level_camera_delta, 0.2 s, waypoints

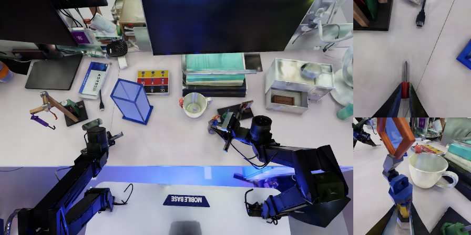R 127 808 295, -84 33 43, 44 -4 90, 17. L -343 844 267, -28 75 59, 90 0 43, 12. Camera 866, -4 92 38, 100 4 0

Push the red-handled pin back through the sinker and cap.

R500501499500500500483 L649453468511582497488
